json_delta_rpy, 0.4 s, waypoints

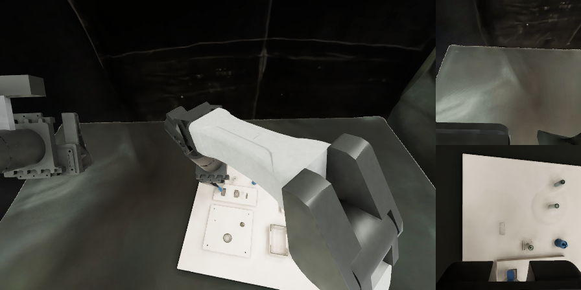R 349 -44 47, 28 -25 -93, -22 -96 20, 7. L 334 249 214, 73 1 -69, -1 -100 -2, 74. Camera 86 -31 546, 63 -3 -78, -7 -100 -2

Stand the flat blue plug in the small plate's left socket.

{"right": {"position": {"x": -6.7, "y": -3.2, "z": 0.8}, "rotation": {"roll": -1.9, "pitch": 0.6, "yaw": -0.6}, "grip": 0.00}, "left": {"position": {"x": -0.1, "y": 0.0, "z": -0.2}}}
